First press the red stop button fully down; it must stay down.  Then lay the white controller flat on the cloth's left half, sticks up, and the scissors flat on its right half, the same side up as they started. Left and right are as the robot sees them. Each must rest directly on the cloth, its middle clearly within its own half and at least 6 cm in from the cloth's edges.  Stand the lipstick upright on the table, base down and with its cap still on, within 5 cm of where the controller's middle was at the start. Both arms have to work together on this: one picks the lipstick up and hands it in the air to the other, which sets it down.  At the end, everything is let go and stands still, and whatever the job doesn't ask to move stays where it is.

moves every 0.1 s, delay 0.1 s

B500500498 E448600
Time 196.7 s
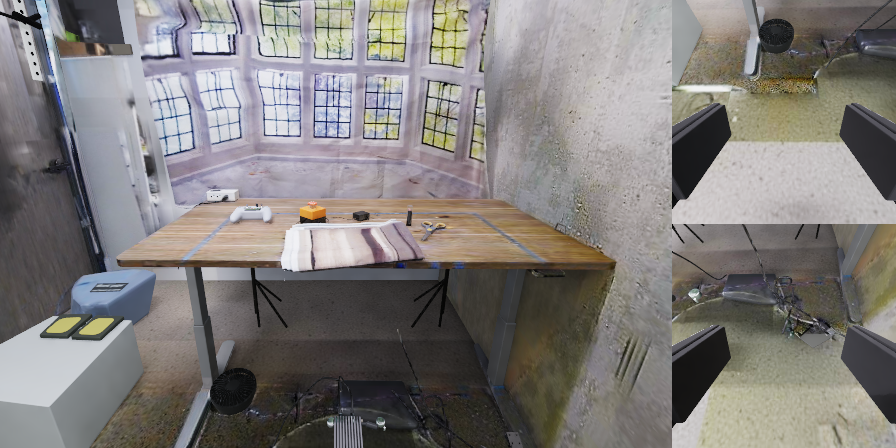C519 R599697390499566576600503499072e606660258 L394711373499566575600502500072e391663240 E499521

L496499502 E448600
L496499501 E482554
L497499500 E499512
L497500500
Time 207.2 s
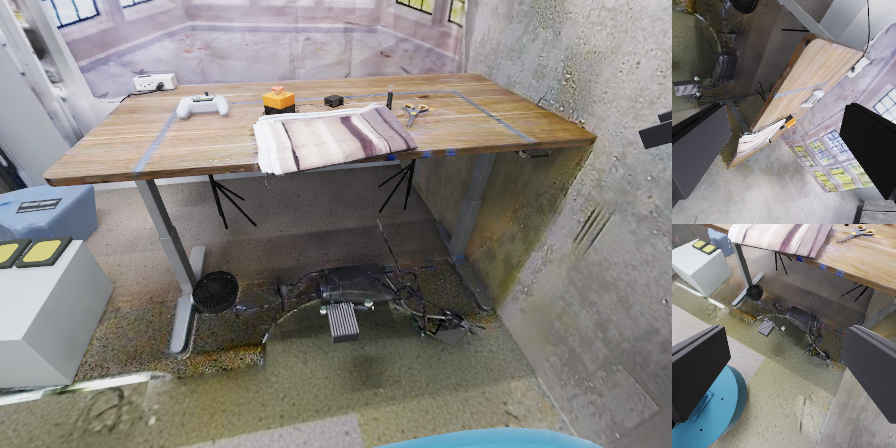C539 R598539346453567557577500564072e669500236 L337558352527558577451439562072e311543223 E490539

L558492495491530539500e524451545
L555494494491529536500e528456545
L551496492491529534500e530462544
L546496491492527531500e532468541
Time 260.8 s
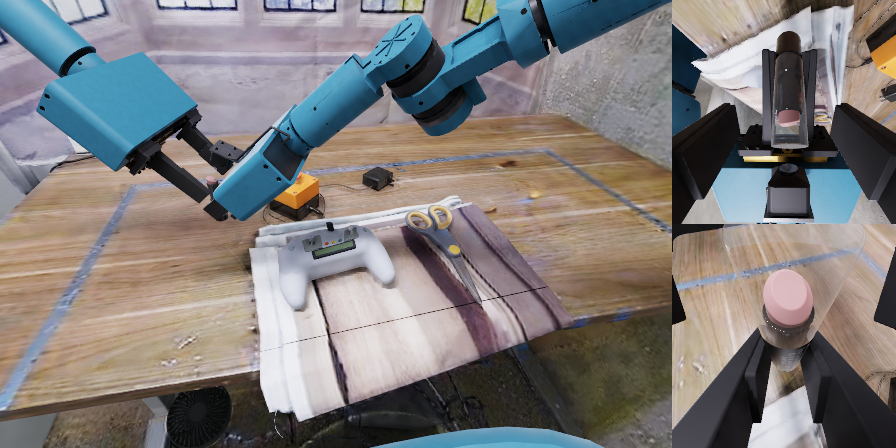C539 R454569344427567513516499599018e573484309 L458559343566574489516500599060e367506288 E490539

hold
hold
L500500500500500500460
L500500500500500500460
L500500500500500500464
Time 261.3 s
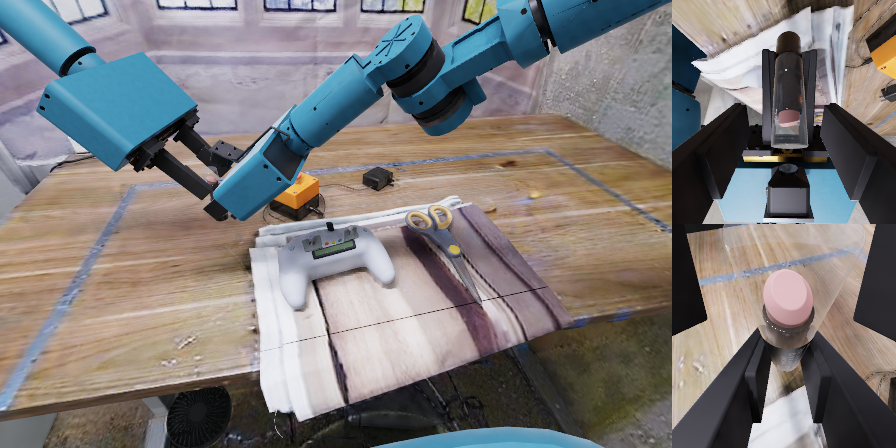C539 R454569344427567513516499599018e573484309 L458559343566574489516500599047e367506288 E490539

L500500500500500500480
L500500500500500500492
L500500500500500500493
L500500500500500500493
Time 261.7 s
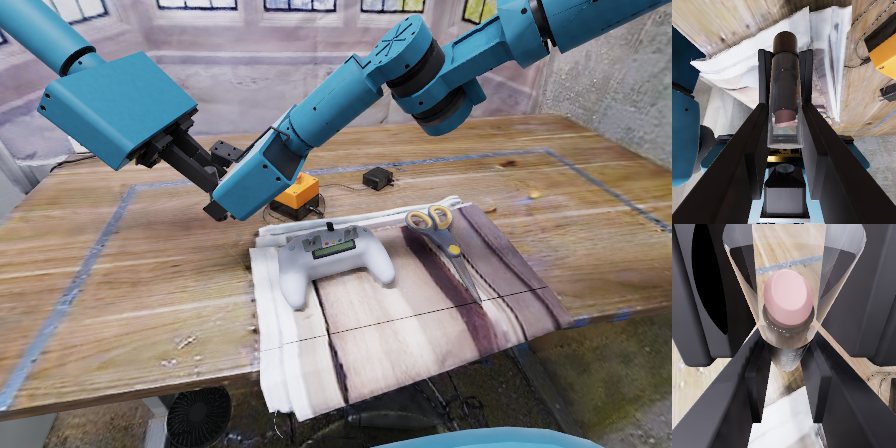C539 R454569344427567513516499599018e573484309 L458559343566574489516500599018e367506288 E490539

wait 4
R500500500500500500522
R500500501500500500522
R500500500500500500513
hold
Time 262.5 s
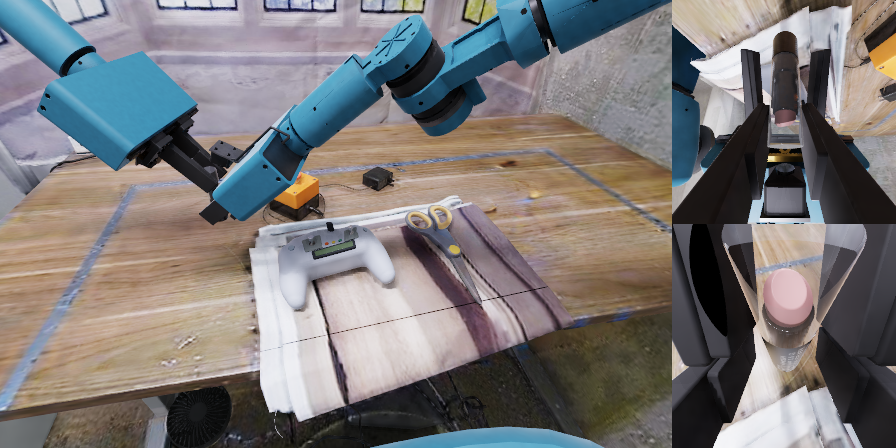C539 R454569344427567513516499599039e573484309 L458559343566574489516500599018e367506288 E490539

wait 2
R504497500
R507493499
R508492499500500500507
R509492499500500500507
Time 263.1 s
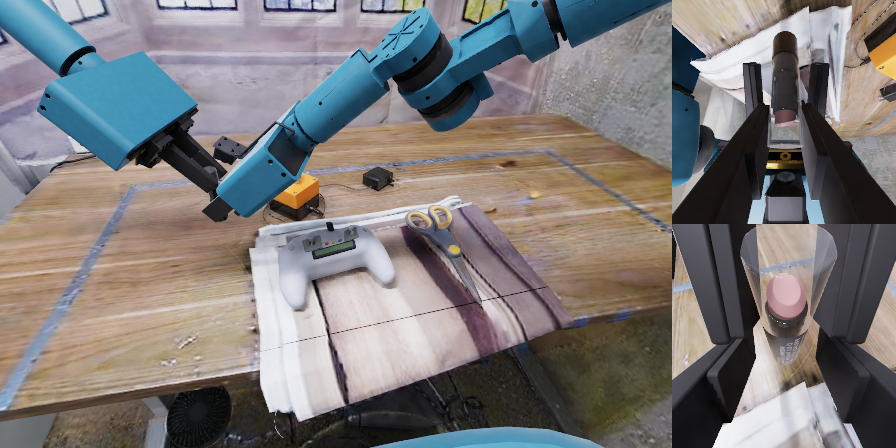C539 R456568344427567512516500599041e575483308 L458559343566574489516500599018e367506288 E490539

R509492499500500500505
R508492499
R508492499500500500505
R509492499
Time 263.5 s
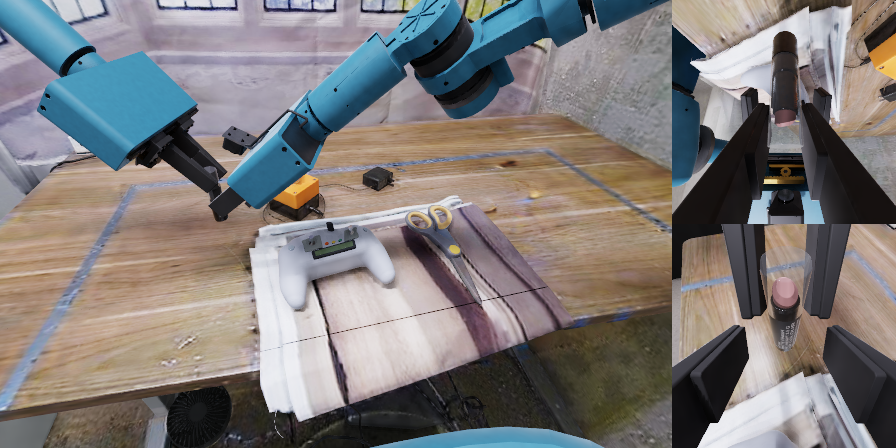C539 R460564343427567512516500599049e578481305 L458559343566574489516500599018e367506288 E490539

R509492499
R508492499
R504496499
hold
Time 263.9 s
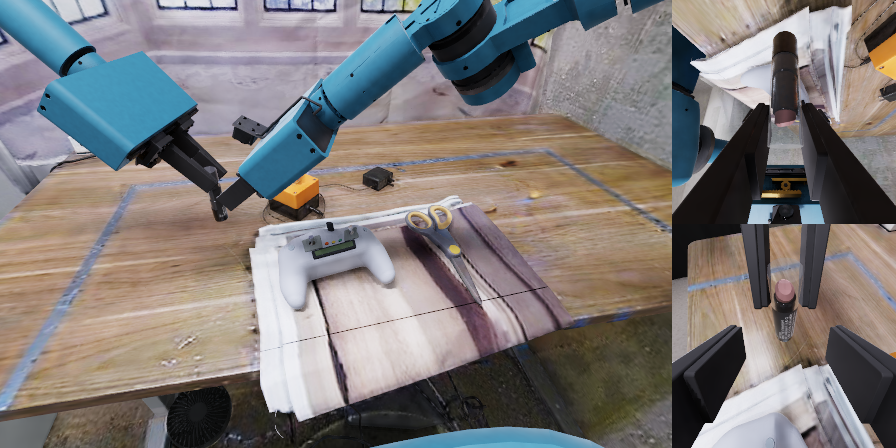C539 R463561342427567512516500599052e581479303 L458559343566574489516500599018e366507288 E490539

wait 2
L481509532500491499490e493510505
L430534598500470498490e479532515
L380560630500456499490e469549519
L422540571499474500490e481530511
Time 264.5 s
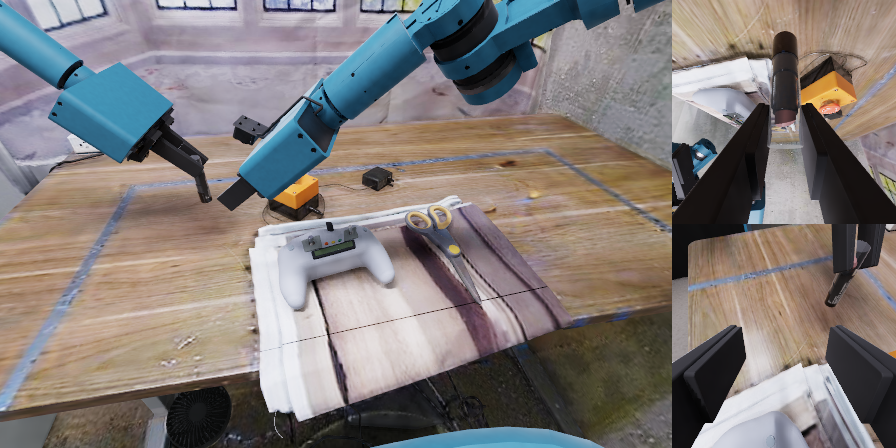C539 R463561342427567512516500599052e581479303 L437568371568573510486499599018e362513291 E490539

L450528534499486502490e490519506
L469516522500491501490e495511504
L491506505
hold
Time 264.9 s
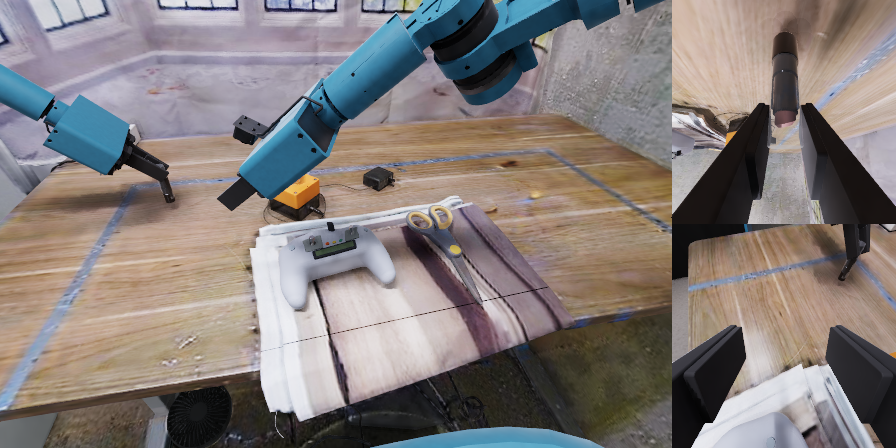C539 R463561342427567512516500599052e581479303 L415581387562574524464501593018e356523294 E490539

hold
hold
L500504500
L500508500
L500509500499501501490
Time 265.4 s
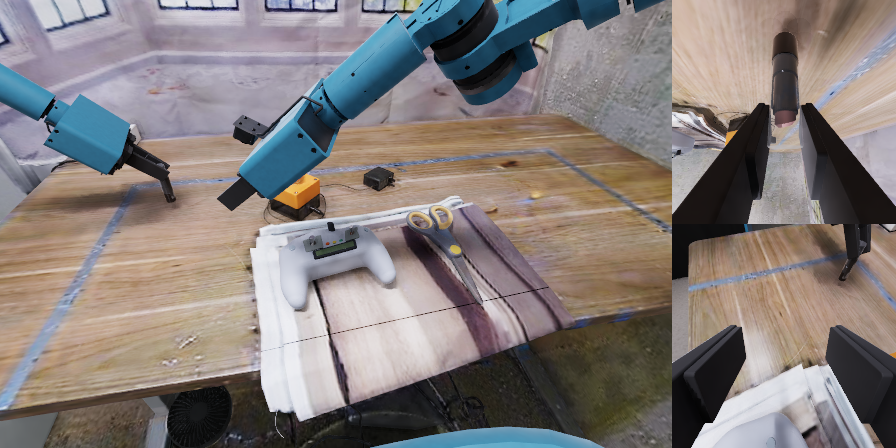C539 R463561342427567512516500599052e581479303 L416581387563574524464500593018e356523294 E490539

L500508500
L500507501
L500505501
L500505500
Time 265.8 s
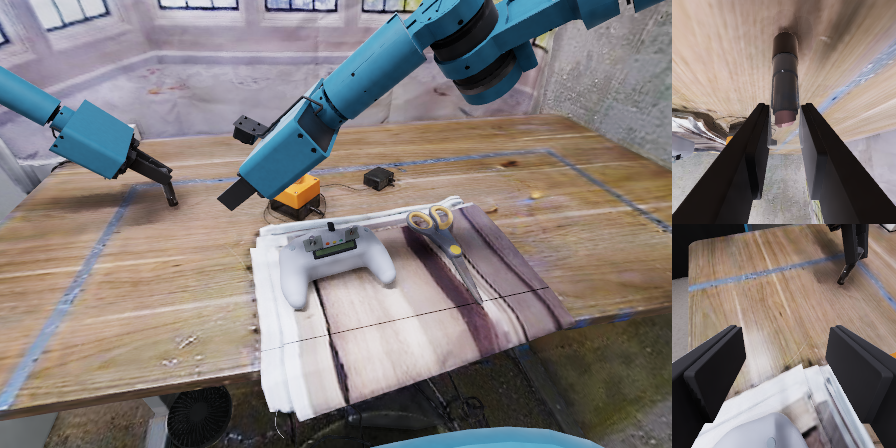C539 R463561342427567512516500599052e581479303 L416583387562575523465501594018e356524295 E490539

L500505500
L500502500500500500526
L500500500500500500526
L500500500500500500516
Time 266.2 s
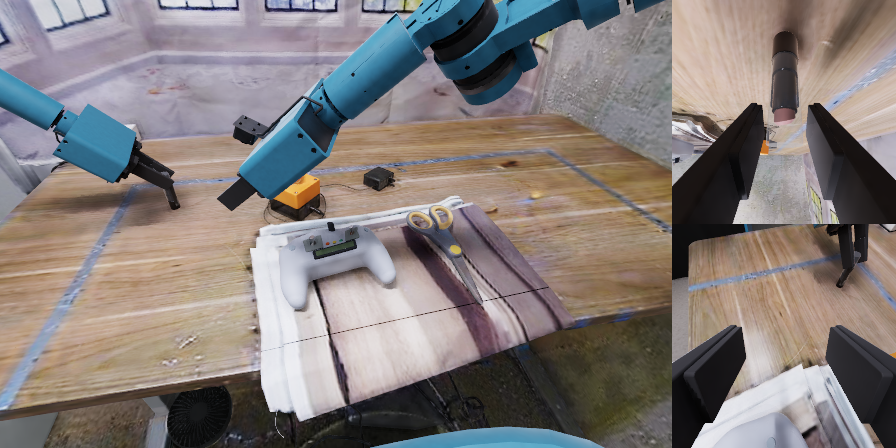C539 R463561342427567512516500599052e581479303 L416585387562575523465501594035e356525295 E490539

hold
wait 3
L496496498
L492491497
L491489497501500500506
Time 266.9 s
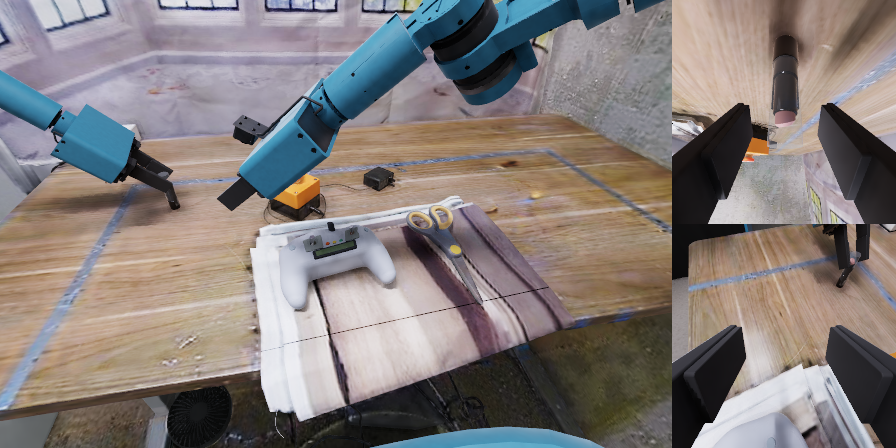C539 R463561342427567512516500599052e581479303 L416585386563575522465501594043e355524295 E490539

L492490497501500500506
L491490497
L491490497
L491489498500500500505
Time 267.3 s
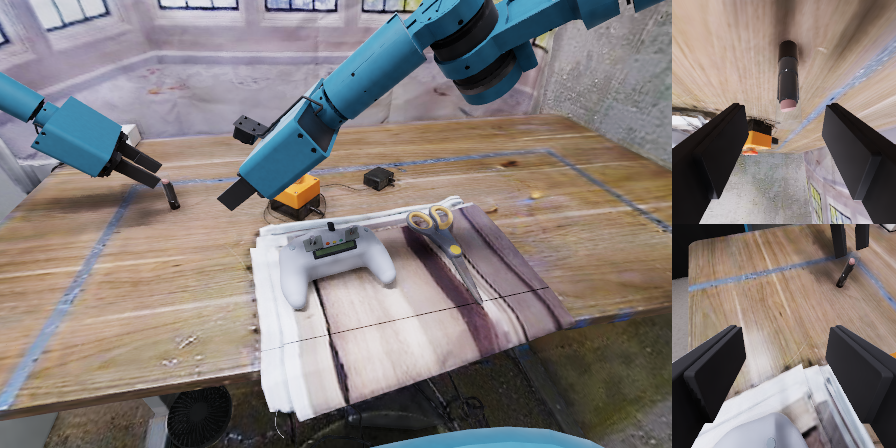C539 R463561342427567512516500599052e581479303 L412580385563575522465501594049e354523293 E490539

L491489498500500500505
L495494499
L495494498
L492491497
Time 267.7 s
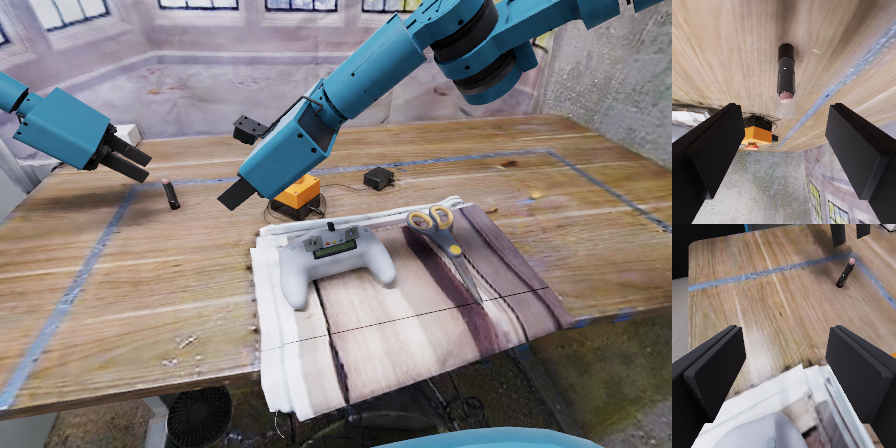C539 R463561342427567512516500599052e581479303 L409577384563575522465501594053e353522292 E490539

L492490497500499500506
L492490497500499500506
L495494499
L498499500
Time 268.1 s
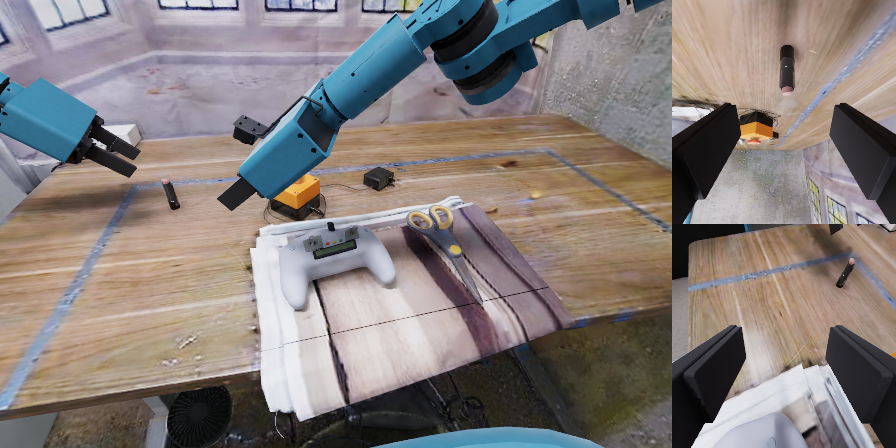C539 R463561342427567512516500599052e581479303 L406573382563575523465501594059e352520290 E490539

hold
hold
hold
hold
